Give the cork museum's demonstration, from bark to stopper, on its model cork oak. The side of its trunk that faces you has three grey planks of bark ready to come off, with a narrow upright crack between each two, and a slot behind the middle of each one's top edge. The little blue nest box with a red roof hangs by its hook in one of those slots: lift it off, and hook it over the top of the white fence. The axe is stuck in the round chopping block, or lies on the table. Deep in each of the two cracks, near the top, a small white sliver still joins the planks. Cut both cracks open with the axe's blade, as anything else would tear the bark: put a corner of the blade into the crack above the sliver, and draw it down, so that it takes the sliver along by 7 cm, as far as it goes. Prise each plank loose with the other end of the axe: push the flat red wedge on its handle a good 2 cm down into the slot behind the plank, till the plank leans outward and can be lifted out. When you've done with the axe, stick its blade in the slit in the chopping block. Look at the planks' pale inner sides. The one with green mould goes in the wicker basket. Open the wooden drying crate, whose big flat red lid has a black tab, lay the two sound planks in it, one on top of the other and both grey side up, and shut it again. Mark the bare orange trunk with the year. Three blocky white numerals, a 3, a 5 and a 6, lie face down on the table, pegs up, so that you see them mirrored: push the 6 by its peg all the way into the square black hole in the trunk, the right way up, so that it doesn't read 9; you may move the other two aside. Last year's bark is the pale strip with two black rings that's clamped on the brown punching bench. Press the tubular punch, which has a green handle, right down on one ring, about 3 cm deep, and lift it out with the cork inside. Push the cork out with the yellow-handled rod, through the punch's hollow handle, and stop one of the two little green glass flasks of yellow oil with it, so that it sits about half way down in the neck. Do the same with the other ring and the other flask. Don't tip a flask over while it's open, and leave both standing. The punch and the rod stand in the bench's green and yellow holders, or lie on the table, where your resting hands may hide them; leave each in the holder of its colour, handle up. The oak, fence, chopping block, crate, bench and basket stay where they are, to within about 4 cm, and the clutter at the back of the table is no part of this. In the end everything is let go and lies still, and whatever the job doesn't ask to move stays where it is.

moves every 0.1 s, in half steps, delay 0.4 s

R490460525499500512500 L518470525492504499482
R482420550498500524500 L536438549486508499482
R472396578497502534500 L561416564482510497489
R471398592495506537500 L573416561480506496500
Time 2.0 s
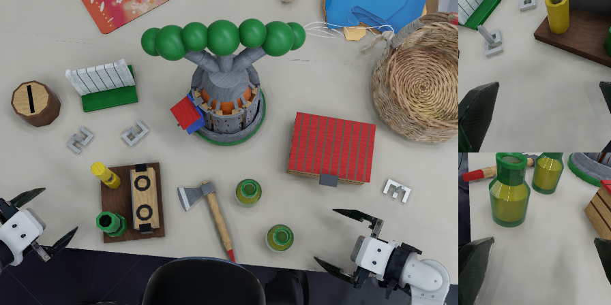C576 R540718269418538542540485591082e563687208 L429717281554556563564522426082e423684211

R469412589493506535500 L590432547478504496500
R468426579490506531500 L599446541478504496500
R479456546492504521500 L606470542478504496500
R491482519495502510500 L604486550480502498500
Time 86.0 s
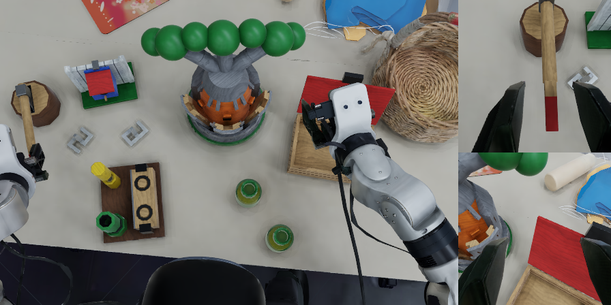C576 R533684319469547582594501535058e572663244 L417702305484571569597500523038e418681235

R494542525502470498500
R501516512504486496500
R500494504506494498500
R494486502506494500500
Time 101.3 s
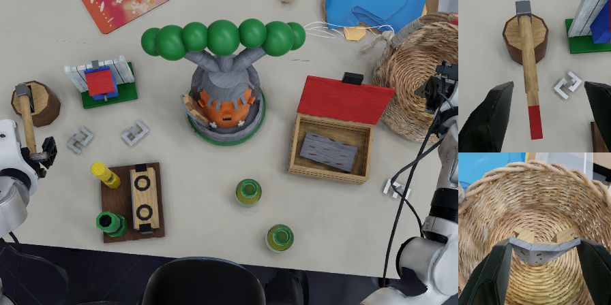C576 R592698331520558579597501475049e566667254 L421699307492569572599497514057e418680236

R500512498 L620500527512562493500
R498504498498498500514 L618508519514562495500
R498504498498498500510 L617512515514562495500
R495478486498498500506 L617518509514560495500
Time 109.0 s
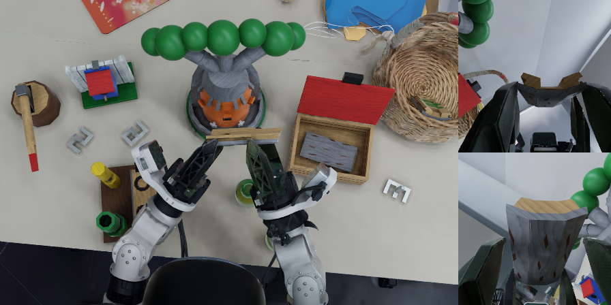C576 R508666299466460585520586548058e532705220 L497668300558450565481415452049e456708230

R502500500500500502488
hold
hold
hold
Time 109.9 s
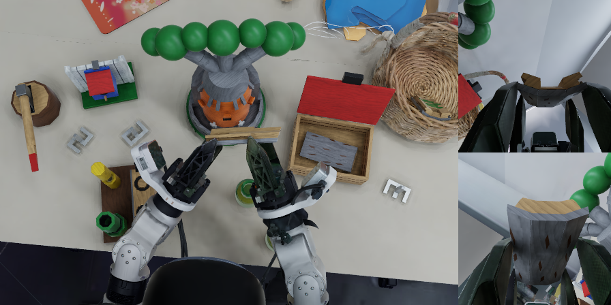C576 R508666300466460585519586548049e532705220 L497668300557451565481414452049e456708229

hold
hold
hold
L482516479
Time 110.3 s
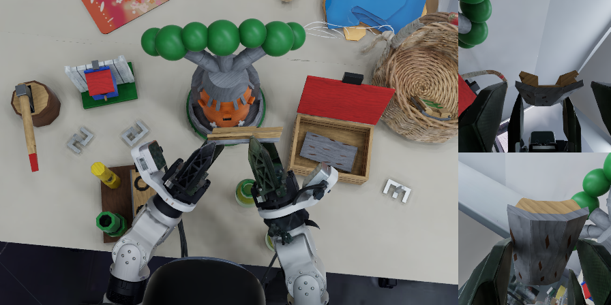C576 R509666300467460585519586548049e532705220 L497668299558450564481415451068e456708229

L463532459
R495496535504496476490 L469526462
R489492569508490451490 L485504483
R494518579508482427490 L496494496
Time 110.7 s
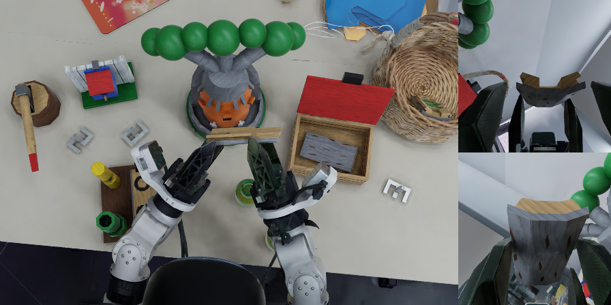C576 R508666300466460585519586548049e533705221 L497668299557451565481414452068e456708229

R505550568504478419490 L498496498
R521574541500472416490 L498498498
R530576520500468418490
R543578507498466418490
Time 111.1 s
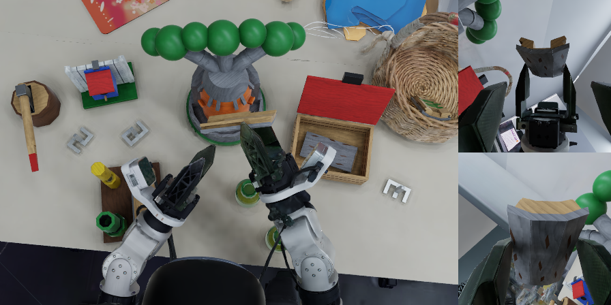C576 R506664304458461582529580553049e537705228 L493672295558451566482414452068e453707222

R550572504498466416490
R558570500493464414490
R566564499491466414490
R576558496487468415490
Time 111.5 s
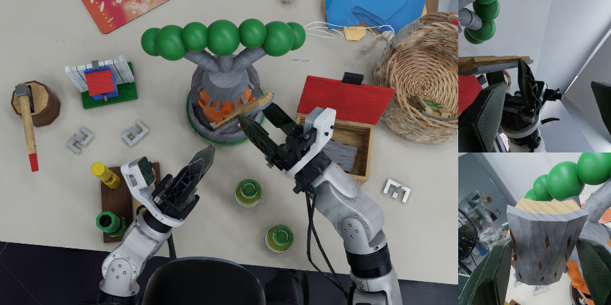C576 R508677312427495569556553563049e557693241 L493672295558451565481415452068e453707222

R582552494487468415490 Le512502497
R590548493485468415490 Le514502497
R596546493485468415490
R598542497486470417490 L502504500
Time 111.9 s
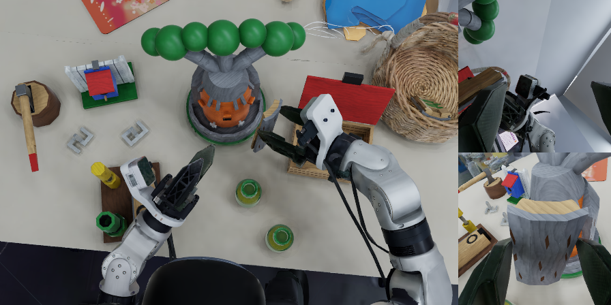C576 R516690310421538548559524577049e566678247 L493672295557450565481415451068e453707222

R598534499488470421490
R586524501491476433490
R576516502494480442490
R549502506497490466490
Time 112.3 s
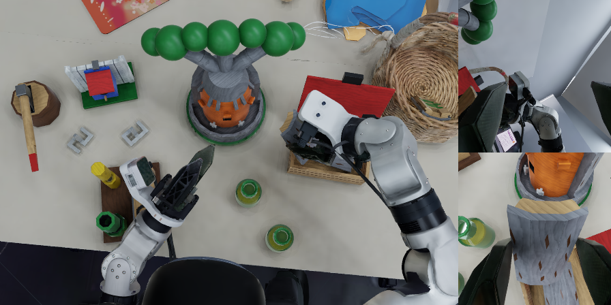C576 R527698308438573528547506588049e567665253 L492671294557449565480415451068e454707222

R527490512503496484490
R513484515508502495490
R507478517510504499490
R506476520510504501490
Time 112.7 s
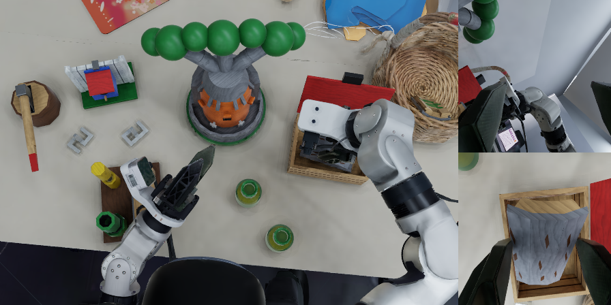C576 R541705305472596510528498596049e565659257 L493672294558450565481415452068e454707222

R508476519508504501490
R505480518508504501490
R501488510506502502490
R500494504
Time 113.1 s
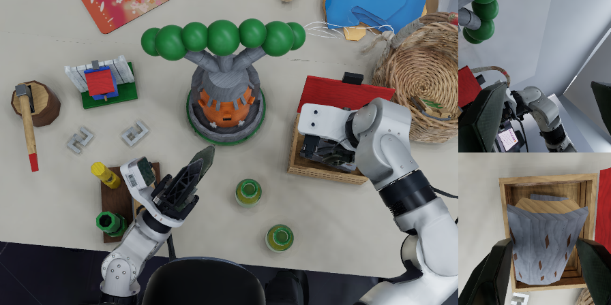C576 R542706305477597508526498597049e564659258 L493672294558450565481415452068e454707222

R500496502
hold
hold
hold
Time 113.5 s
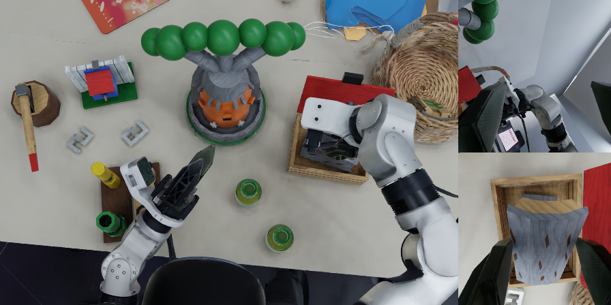C576 R543704307476596511528495596049e564658258 L493672294557450565481415452068e454707222

R502524500
R502546502500500498490
R500558502
R496554502
R496552502
R494550502
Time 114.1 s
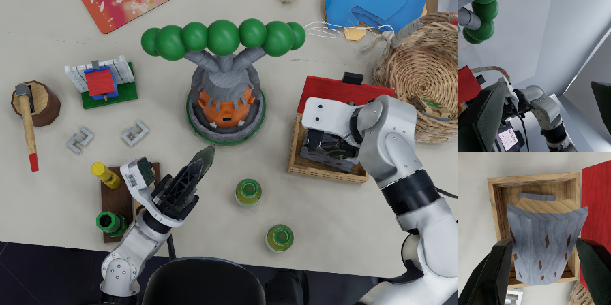C576 R543706307477596512528495596049e564659258 L493672294557450565481415452068e454707222

R496544502
R498546502
R506532500
R510522497
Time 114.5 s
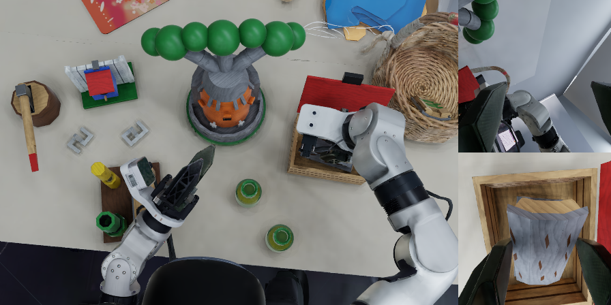C576 R543714308476596512529495596049e563663258 L493672294557450565481415452068e454707222

R512514495498502494514
R510514493498502496507
R506512494
R502508494
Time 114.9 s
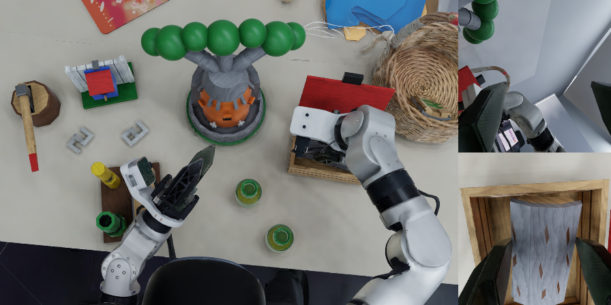C576 R540719309475596513527494596049e562666259 L493672294557450565481415452068e454707222

R502504496
hold
hold
R504474498
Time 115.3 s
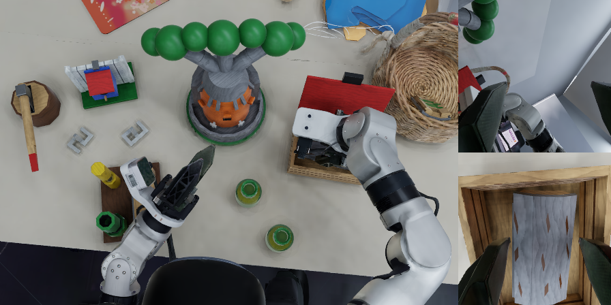C576 R542720308477596513529494596055e562666259 L493672294557450565481415452068e454707222

R506448498
R508428495
R502428494
R500440498509518511493
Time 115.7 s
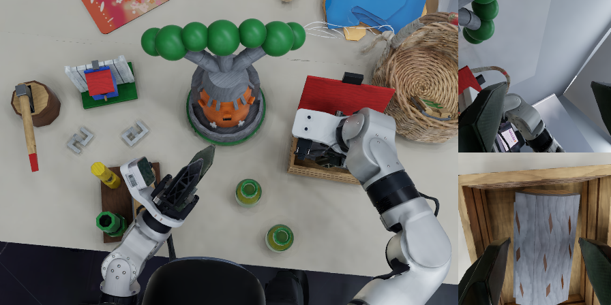C576 R542720308477597512529494596055e562666259 L493672294557450565481415452068e454707222

R498452504519536519493
R495452514532554528495
R494446521538562531500
R494440525543566533500
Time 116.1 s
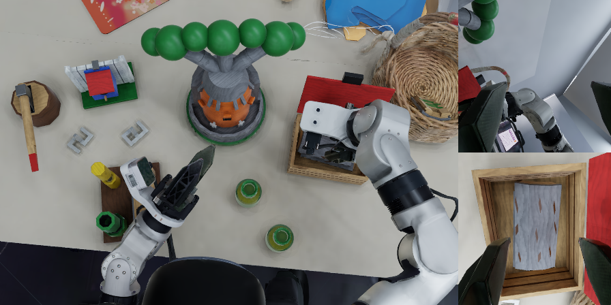C576 R545709308479597514530493595054e564661257 L493672294557450565481415452068e454707222

R496436528543568533500
R498436530545568533500e493572490
R500436528547566533500e474594502
R512436527548568528500
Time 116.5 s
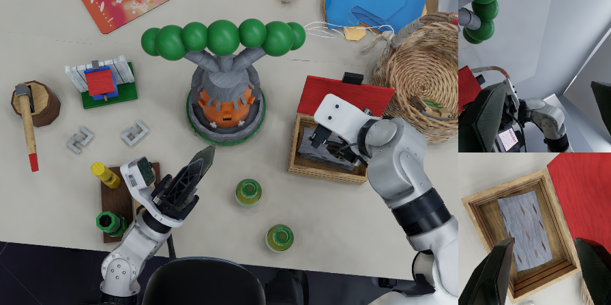C576 R545703310474589538559484579048e568662252 L493672294557450565481415452068e454707222

R526436526546572527500
R528444522542572527500
R527450518540570529500
R515460515532556524500
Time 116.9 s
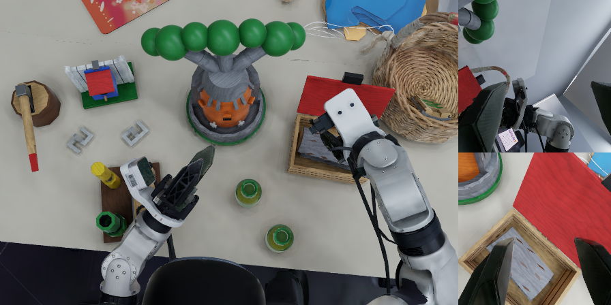C576 R544696314480571567588483544048e566674250 L493672294557450565481415452068e454707222

R515466513527548518500
R511478507515528509500e486510499
R502488504508512503500e504502496
R492496501
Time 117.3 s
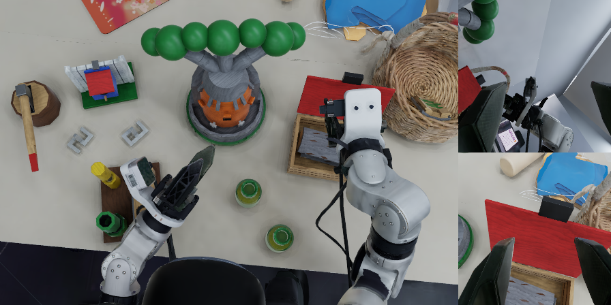C576 R547687319504550587600493499048e555687253 L493672294557450565481415452068e454707222

R480504502500494500500
R484504501500494500500
R486504499500494500500
R490502499
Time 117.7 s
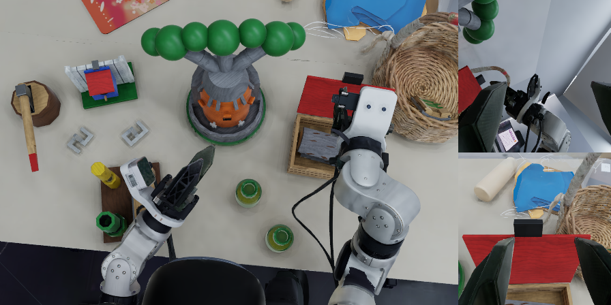C576 R551683321519542589598500479048e550690254 L493672294557450565481415452068e454707222

R492498501
R494500500
hold
hold
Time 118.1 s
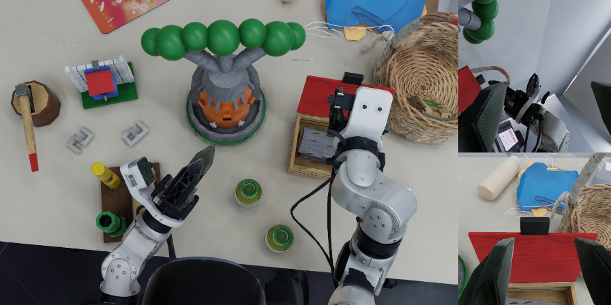C576 R550683321517542589598500481048e550690253 L493672294557450565481415452068e454707222

hold
hold
R501508518
R505516534498498500500
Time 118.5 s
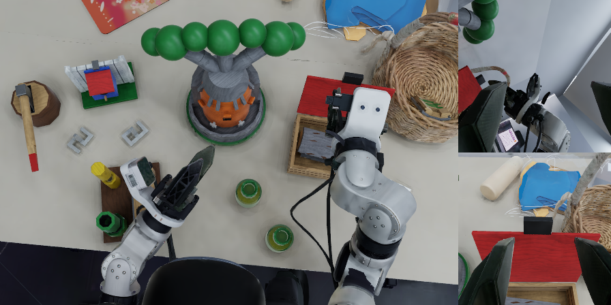C576 R549683321517542589598500482048e550690253 L493672294557450565481415452068e454707222

R516522547
R516524549496502500500
R513514533
R511506515
R510498505502504498495
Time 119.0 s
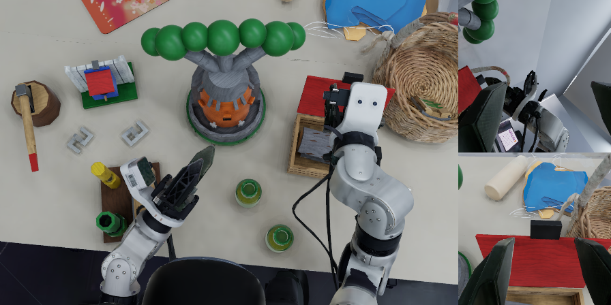C576 R548685324514543589599501485048e551689253 L493672294557450565481415452068e454707222

R510494503502504498495
R510494501502504498494
R508494501502504498494
R508496501502504498494
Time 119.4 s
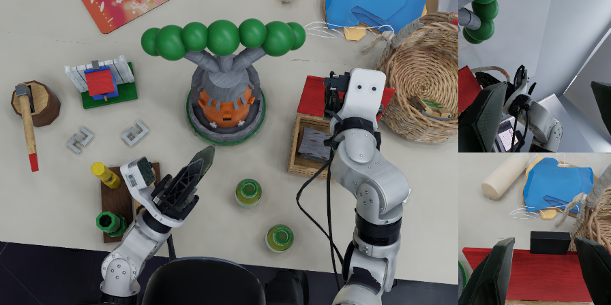C576 R549688329513545588599501485047e552688254 L493672294557450565481415452068e454707222

R506496502502502500494
R502496500502500500494
R502498500500500500494
R500498500500500500494
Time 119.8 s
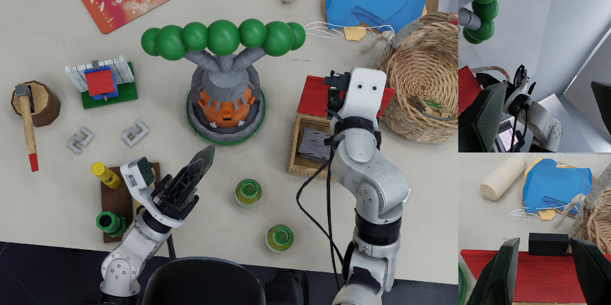C576 R549688329514545588599501484039e552688254 L493672294557450565481415452068e454707222

R500500500500500500494
R498500500500500500494
R498500500500500500495
R500500500500500500495
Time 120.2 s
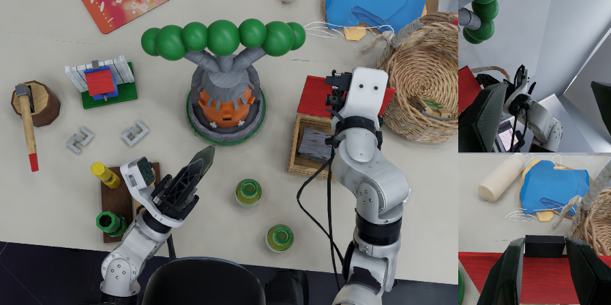C576 R550688329515544589599501483032e553688254 L493672294557450565481415452068e454707222

R498500500500500500507
hold
R494496480
R491492459
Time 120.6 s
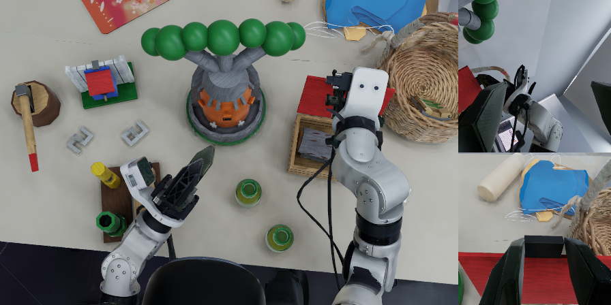C576 R550687329515544589599500483030e553688254 L493672294557450565481415452068e454707222

R488492443e508516473
R487496439e514516469
R487500439
R487506439
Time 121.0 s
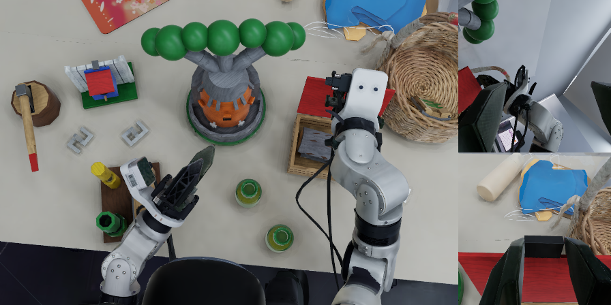C576 R550687328516544588598500482030e552688254 L493672294557450565481415452068e454707222

R487512441498498502500
R490516443e522512450
R490524445494498502500e528508446
R488528445492500503500
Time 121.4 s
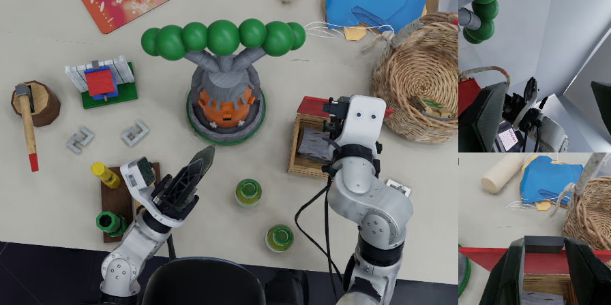C576 R548686317516544589598500483030e553691249 L493672294557450565481415452068e454707222

R488536449488500503500
R490542451484500503500
R491548455480498504500e515502457
R491554457478500504500e517498457
